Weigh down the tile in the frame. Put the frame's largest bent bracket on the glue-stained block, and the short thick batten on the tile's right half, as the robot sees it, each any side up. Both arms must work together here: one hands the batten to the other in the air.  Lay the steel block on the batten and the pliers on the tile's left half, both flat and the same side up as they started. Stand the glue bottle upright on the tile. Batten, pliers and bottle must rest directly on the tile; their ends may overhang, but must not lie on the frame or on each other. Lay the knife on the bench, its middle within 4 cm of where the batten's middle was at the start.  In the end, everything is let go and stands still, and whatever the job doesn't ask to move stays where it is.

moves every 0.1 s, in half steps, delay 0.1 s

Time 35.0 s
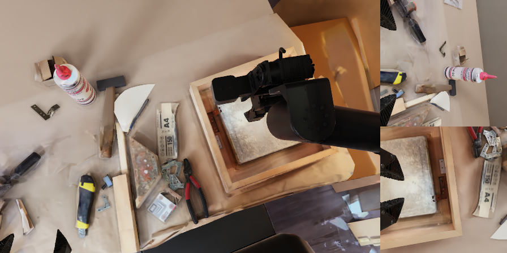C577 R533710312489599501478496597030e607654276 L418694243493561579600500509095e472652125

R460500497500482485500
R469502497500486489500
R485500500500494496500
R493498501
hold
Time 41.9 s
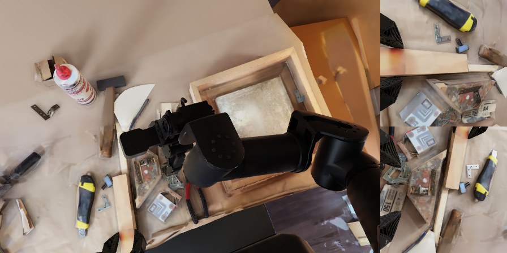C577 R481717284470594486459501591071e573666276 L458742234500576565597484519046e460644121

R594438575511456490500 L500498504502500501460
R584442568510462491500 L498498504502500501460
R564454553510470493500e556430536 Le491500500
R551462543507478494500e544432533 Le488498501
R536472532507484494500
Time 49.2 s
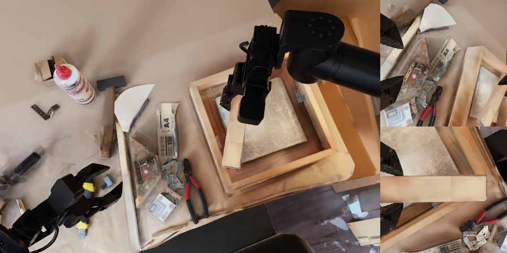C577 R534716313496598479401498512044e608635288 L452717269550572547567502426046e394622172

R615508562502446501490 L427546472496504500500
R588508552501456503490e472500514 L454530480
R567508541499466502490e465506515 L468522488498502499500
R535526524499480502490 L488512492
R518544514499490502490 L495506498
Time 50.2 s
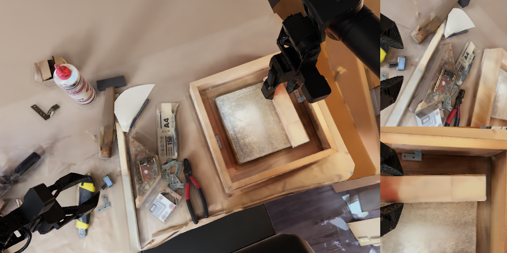C577 R561730327505598480406498466044e598639291 L438726264553573544564500423046e394621171

R495502498e498492505
R494498499e499490506
hold
R497498501
R496498500
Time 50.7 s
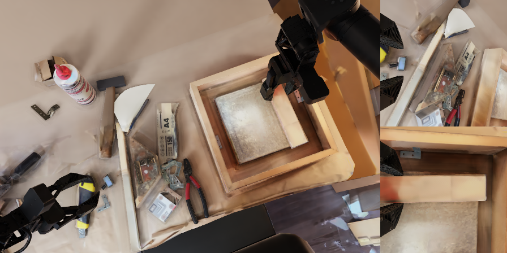C577 R561732326505598480406498466044e597639291 L438726264553573544564500424046e394621171

hold
hold
hold
hold
R500500500500500500518 L506508505498506504500
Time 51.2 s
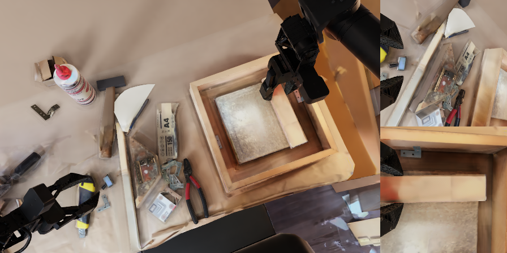C577 R560731326504598480406497466044e597638291 L438726264553573544564500423046e395623171

R500500500500500500518 L516518509498512505500
R500498500500500500516 L526534525499510502500
R500498500500500500508 L527552532502506501500
R500482504 L526558529
R499466506e507470510 L521556522
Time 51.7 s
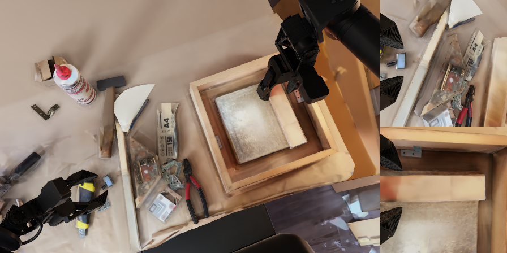C577 R560731326504598480406497466061e598638291 L442736266553576538558500418046e400639169

R505446513501502498493e513458510 L513540515
R513432519502500496492 L511524509
R541442516504502500494 L505508509500500500460
R566460510506504501500 L504502506500500500460
R603466504507510499500 L502498505500500500464
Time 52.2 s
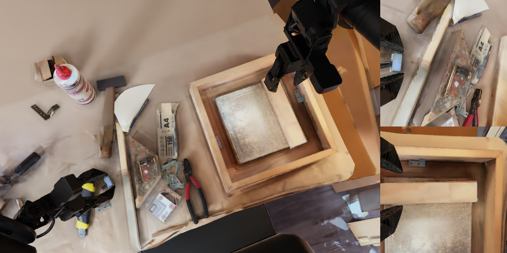C577 R564718328504598481406497467055e603630292 L444744268553576538558500419035e404649170

R616464501507510499500 L504500502501500498466
R609470501507510499500 L504500502501500498466
R588476500507508499500 L504500502500500500466
R555484498
R536490498
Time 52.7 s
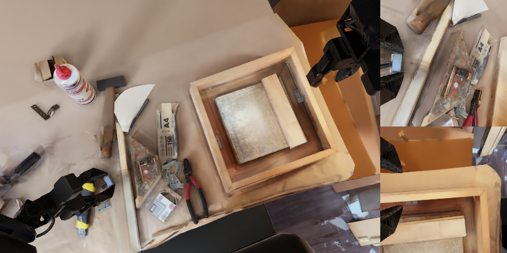C577 R588711329504599486404500474055e619624284 L445744269553576538558500419034e404649170

R515496500
R508498501
hold
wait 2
L500482500
L500464500
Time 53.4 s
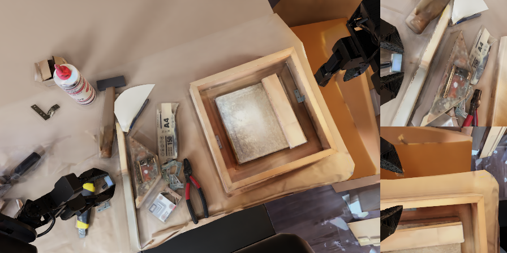C577 R591710329504599486403500474055e621624283 L445743269553576538558500419034e404648170

L496426500
L496400500
L512404508
L531424509
L571452518501504498490e509528504
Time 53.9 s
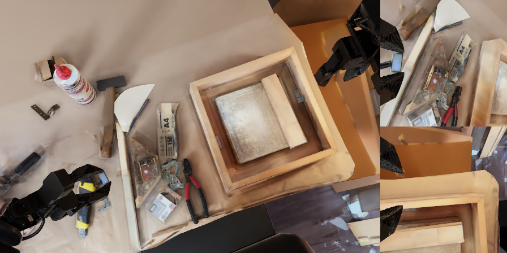C577 R591710329504599486403500474055e621624283 L446726269553576539559500419034e398636170

L594472531e529578513
L627478544505504494490
L640482549505504494490
L647486548504504495490
L647486548504506495490
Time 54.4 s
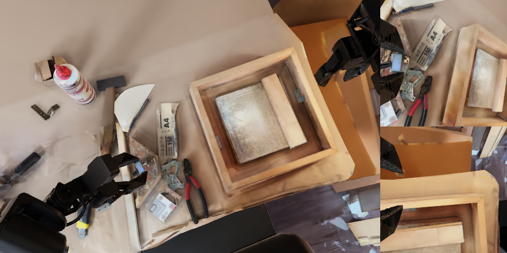C577 R591710329504599486403500474055e621624283 L473721277554575538557499418034e407655178

L645486547504506495490
L644488546504506495490
L643490544502506496490
L640492545502506496490e599554588
L640490545503506497490e604542581
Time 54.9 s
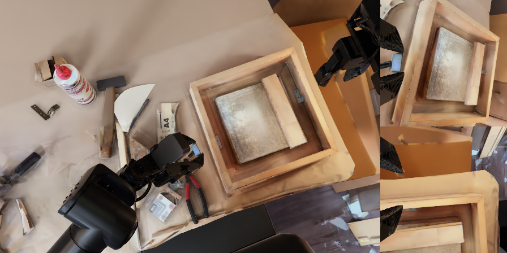C577 R591710329504599486403500474055e621624283 L505720287557573537555500416034e424673198

L642496539
L640496540502504496490
L641496541502504496490
L635498541501504498490
L633496540499504497490
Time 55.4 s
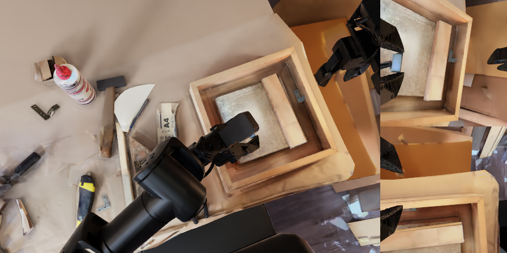C577 R591710329504599486403500474055e621624283 L544718300560571537552500415034e452679219

L613498537501504498490
L596498530e494420618
L553506534
L535512535503500503490e463370626
L508536532504498506490
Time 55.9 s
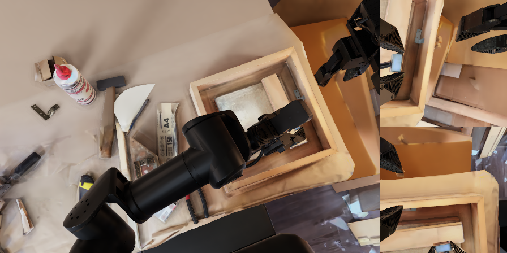C577 R591710329504599486403500474055e621624283 L571718304565568534549496413034e460667240

L482556531507498510490e490466526
L487548510
L496530500
L500516500
L501508498
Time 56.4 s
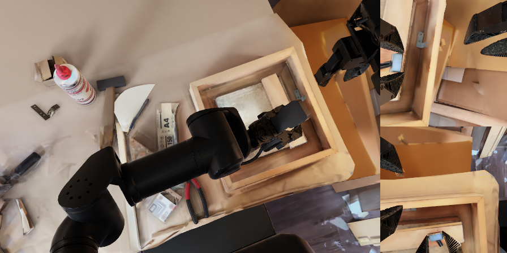C577 R591710329504599486403500474055e621624283 L571726308563569536549501413034e458658248

hold
hold
hold
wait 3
L500500500500500500514
L500500500500500500512
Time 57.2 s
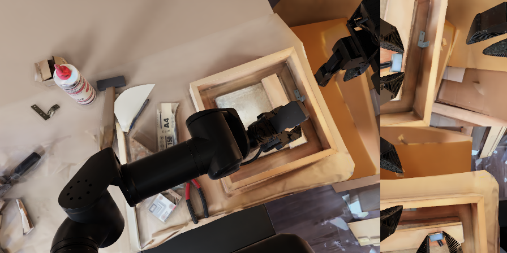C577 R591710329504599486403500474055e621624283 L570727308563569536549500413034e458659247

L500498500500500500511
L498498499500500500505
L490486493
L481474489
L463448484
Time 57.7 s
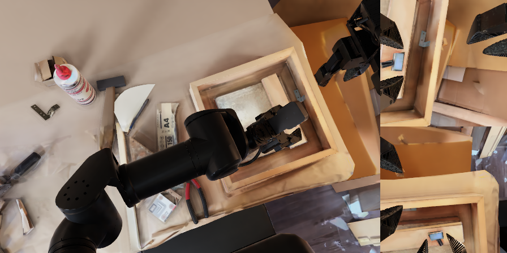C577 R591710329504599486403500474055e621624283 L570726307563569536550500413045e457659247

Re504486500 L448430475
Re504484500 L430442471502492501524
R501496503 L418464468500486500524
R484502491 L398492454496482500519
R469504477501502503500 L383506452495476502508e418536413
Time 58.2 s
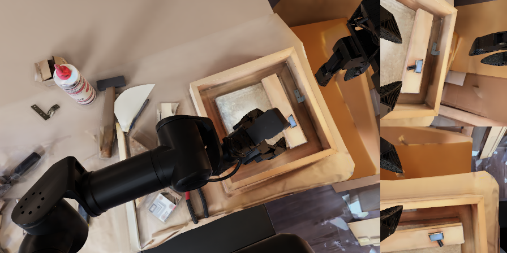C577 R591710329504599487403501474055e621622283 L555714300561569539554500416062e441657243

R441508452502500501500 L375514446494472504500e423538398
R421512432502498501500 L379512442494472499500
R400516414501496503500 L377512443495474502500
R392516408504496502500 L373512446495472502500
R387516404503494503500 L375510446495472502500e432486382
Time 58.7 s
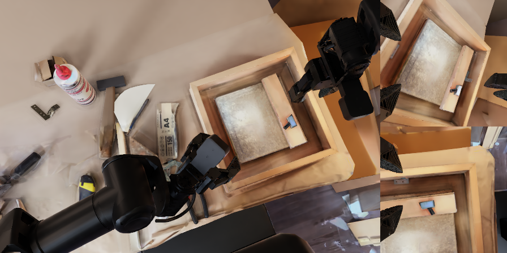C577 R574711319503599490403501476055e626622279 L523717288548572549573498432070e420662220

R386516403501494503500 L372514443495472502500e438476378
R383518404501496503500 L374514444495472502500
R380518401502494505500e462552516 L372516443492472503500
R381518403503494503500e452562518 L372514443494472504500
R376518399502496505500 L372514443494472504500
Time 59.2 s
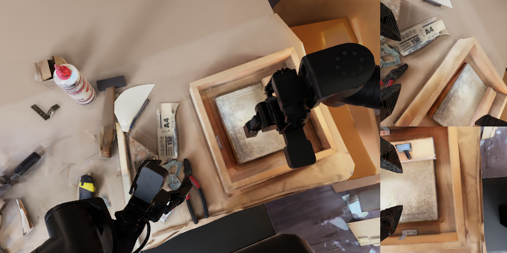C577 R544714296503600495403502475055e620631281 L487720275531576557589497455070e403649190

R375516398502494505500 L374516439492472503500e467402413
R378516400502492505500 L372516443494472504500e475396428
R380514405502492505500 L373518441494472504500
R387514410502494505500 L373520437492474503500
R403514422502494505500 L378520439492474503500
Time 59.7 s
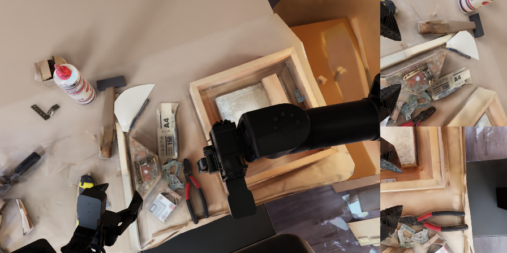C577 R516717274502600498403502474055e600646286 L454722262515578561598497479070e395624172

R422514435503494503500 L387520443492476503500
R450530460503494503500e443506510 L415516455492482503500
R469546475501494503500e465494511 L432512465494486504500
R491542496 L453506477497490501500
R494532499 L461508478497492501500
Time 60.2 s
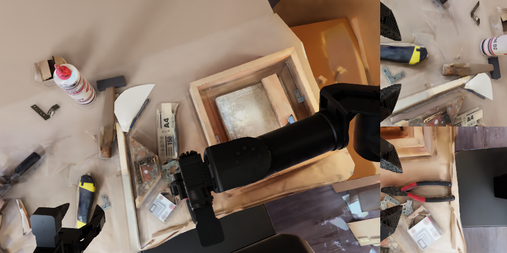C577 R502723263501600499404501472055e585653287 L431725252503581559600499496070e394607169

R497520501 L480506487
R498510499 L494504493
R497506501e498486510
R497506501
R497504501
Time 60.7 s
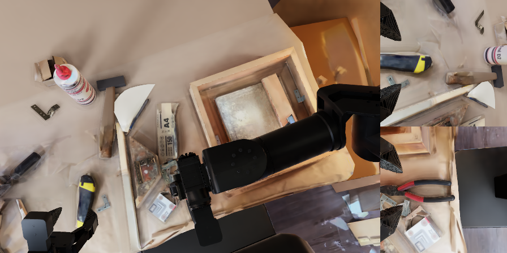C577 R502726263501600499404501472055e584653287 L428726251501581559600499499070e395605169

R496502500
R497502501
hold
hold
hold
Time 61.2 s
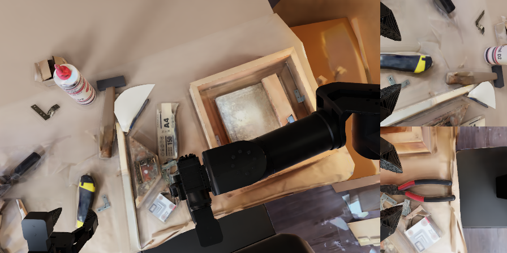C577 R502726263500600500404500471055e584652287 L428726250501581558600499499070e395606169

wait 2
R500512500 L500514504
R500524500 L500526509
R501548498 L499546517
R502564496 L498562523500502500500
R505564494 L499562522
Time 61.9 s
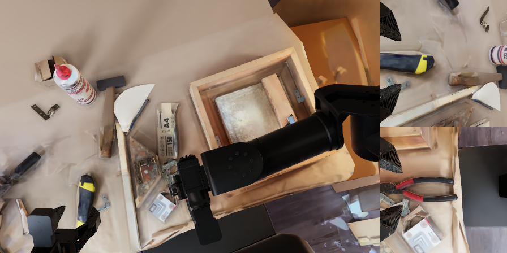C577 R501733264500600500404500471055e583653287 L428733252502582558600499498070e394613169

R504556495 L497552523502502501500
R502538496 L497536516
R502526496 L499524513
R502512496500500500460 L499510508500500500460
R502504496500500500460 L499502506501500498460
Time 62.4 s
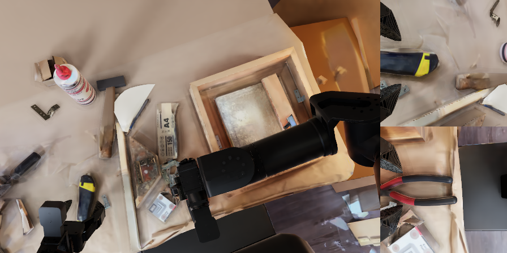C577 R501743264500600500404500471055e582656285 L428743255502582558600499497070e395625170

R501502498500500500460 L499496508503500499460
R501502498500500500460 L498496505502500501460
R501502498500500500460 L498498505502500501460
R501502498500500500460 L500498504502500501460
L500498504
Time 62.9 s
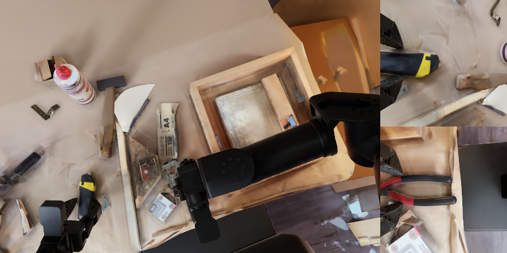C577 R501743263500600500404500471044e582656284 L428744255502582558600499497045e395625170

hold
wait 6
R501484498 L500482500
R501466498 L500466500
R497424501 L503456499500498500490
R495392506 L507454499500496500490
